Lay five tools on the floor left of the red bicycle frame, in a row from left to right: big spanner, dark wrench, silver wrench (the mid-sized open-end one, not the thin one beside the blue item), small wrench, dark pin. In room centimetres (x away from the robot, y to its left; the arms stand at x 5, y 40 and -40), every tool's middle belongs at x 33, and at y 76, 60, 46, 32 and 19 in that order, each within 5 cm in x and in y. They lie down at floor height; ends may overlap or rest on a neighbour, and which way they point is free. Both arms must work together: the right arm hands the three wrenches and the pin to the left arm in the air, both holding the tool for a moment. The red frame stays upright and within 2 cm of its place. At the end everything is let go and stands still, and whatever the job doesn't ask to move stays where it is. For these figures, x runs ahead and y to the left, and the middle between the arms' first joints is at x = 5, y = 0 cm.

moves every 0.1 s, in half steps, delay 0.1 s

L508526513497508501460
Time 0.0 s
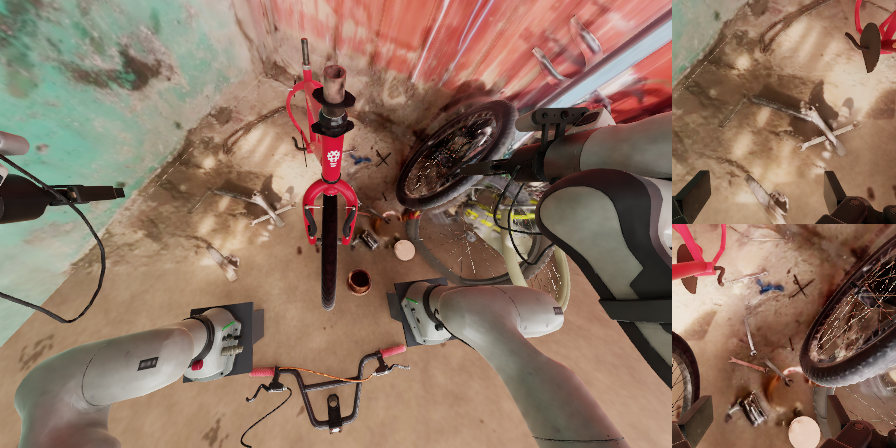C572 R603605327491588547599502513088e606559176 L378601301494586550599501510088e413560152

L516552527492518504460
L531594549487530506460
L544624568484542509466
L551648584480548510481
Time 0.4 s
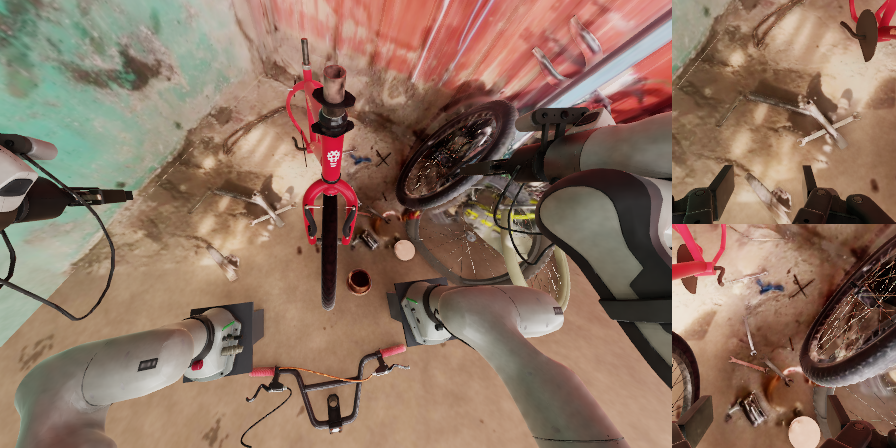C572 R603605327491588547599502513088e606559176 L380608303496588548600504503052e411556155

L553662591477554511491
L550666594475554510500
L547668595474554512500
L543668594476554515500
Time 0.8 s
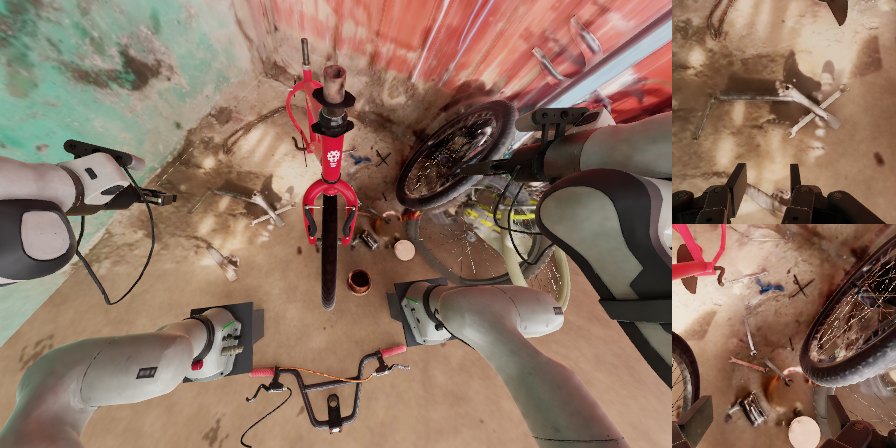C572 R603605327491588547599502513088e606559176 L389632314503592538597506477037e402542174

L538664596476554515500
L536664597478552515500
L534666597478550514500
L534672597479546512500
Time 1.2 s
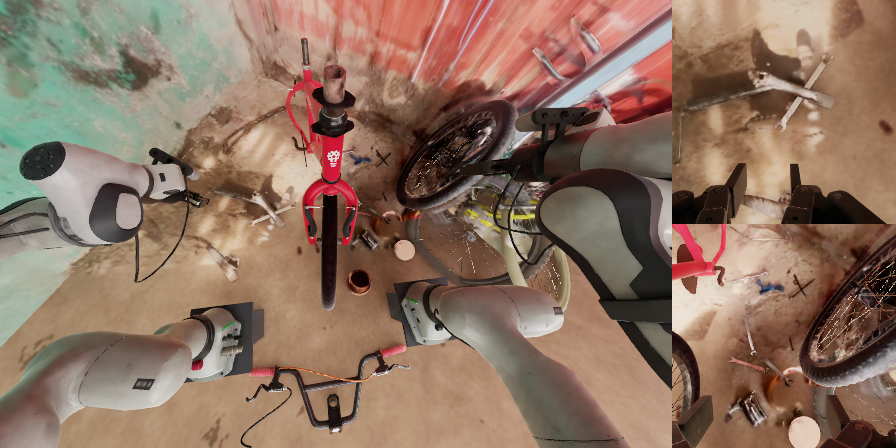C572 R603605327491588547599502513088e606559176 L396657324506596526587508451037e398532207

L531676594481546510500
L528678590483544511500
L524682587483542511500
L525684581485538512500
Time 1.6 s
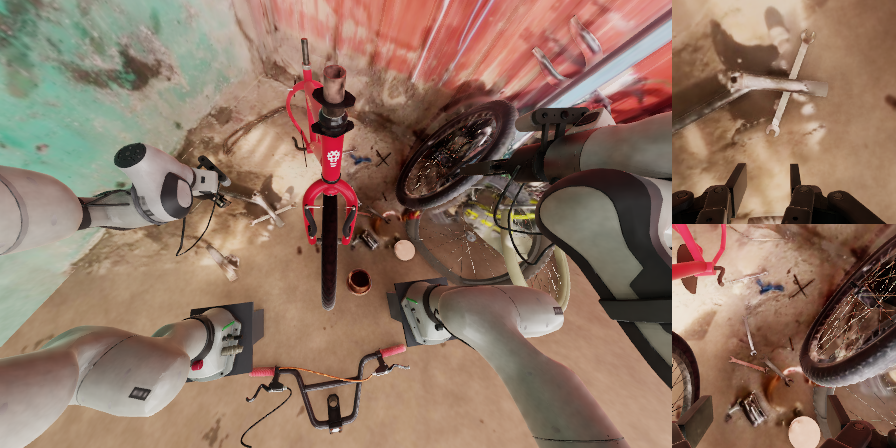C572 R603605327491588547599502513088e606559176 L401682334506599514573505432037e405536242

L525684579486536510500
L522686576487534508500
L518686574488534504500
L515688567490530503500
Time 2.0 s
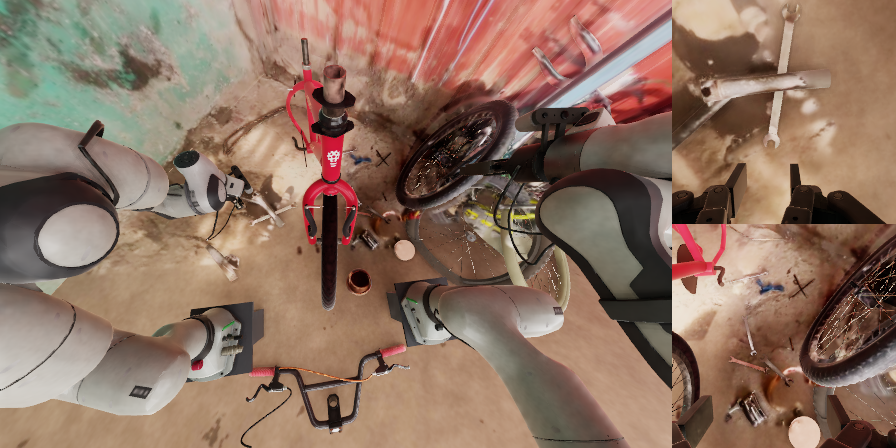C572 R603605327491588547599502513088e606559176 L405709342502600504558502419037e412552268

L511690559493526502500
L505682546497518503500
L503672535499512502500
L501642528502508501500
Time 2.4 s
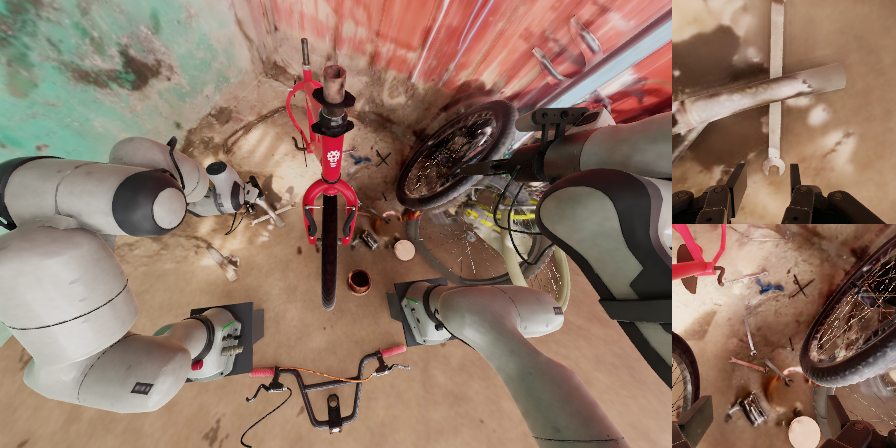C572 R603605327491588547599502513088e606559176 L407736348500600498549499413037e414574285

L500614523503506499500
L500566523
L501528522
L502502520
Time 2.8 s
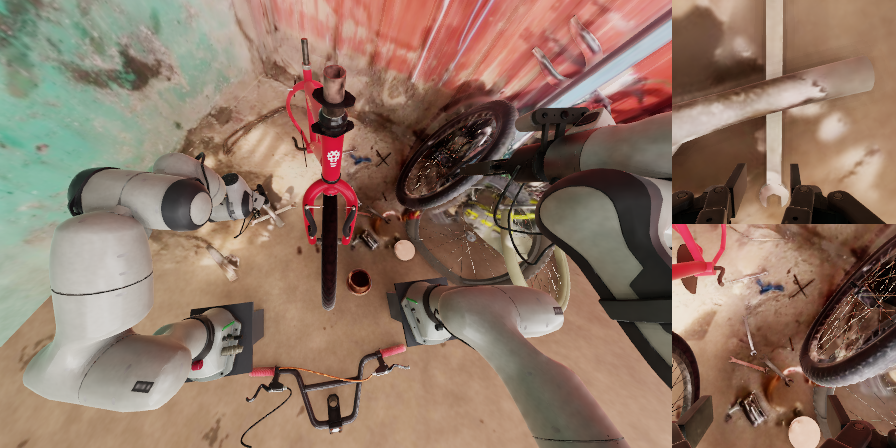C572 R603605327491588547599502513088e606559176 L406754349499600498548499412037e414590292

L501490515
L503490510
L502490507
L501492504
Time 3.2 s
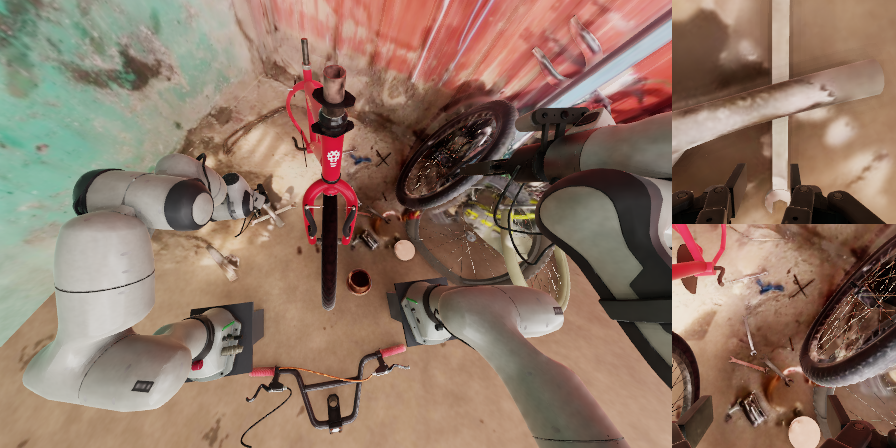C572 R603605327491588547599502513088e606559176 L407755350499600499547499412037e413591292

L499492502
L500492500
L501494498
L501496496
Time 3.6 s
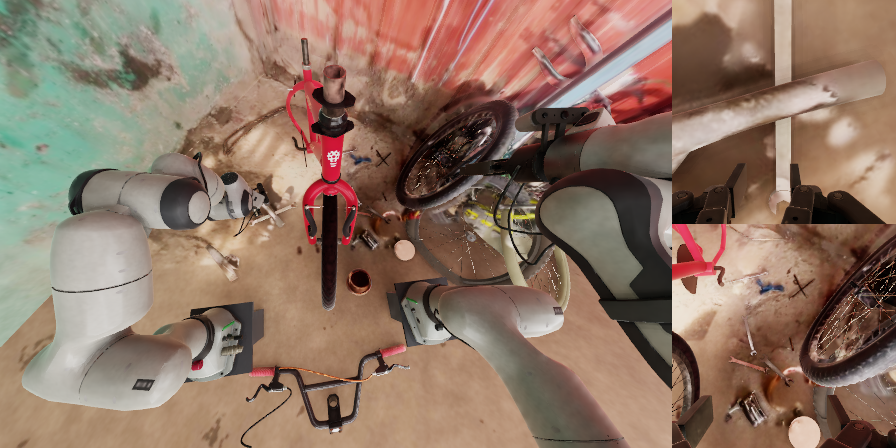C572 R603605327491588547599502513088e606559176 L406754351500600499547499412037e412591292

L502498494
L500498494
L500498494
L498498493
L498498493
